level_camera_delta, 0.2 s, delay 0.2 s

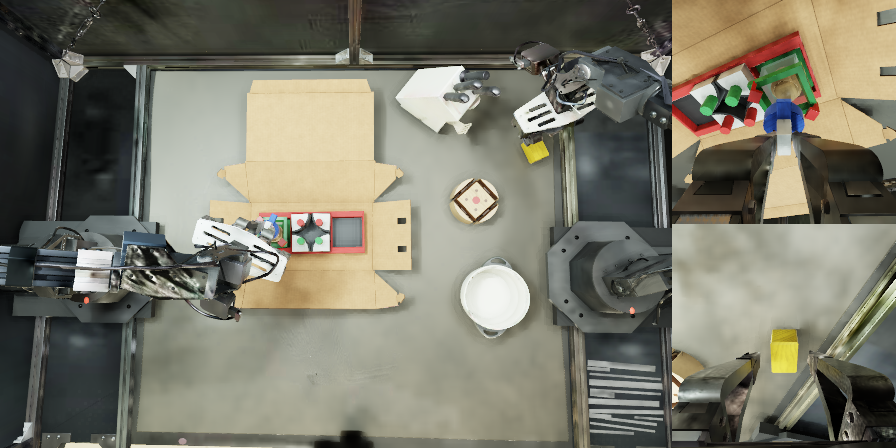R 358 809 249, 6 99 -13, 92 -1 39, 44. L -145 747 68, 16 93 33, -92 2 39, 10. Camera 860, -3 99 10, 100 3 0

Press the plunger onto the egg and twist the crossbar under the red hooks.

R500500500500500500501 L499504501500500501490
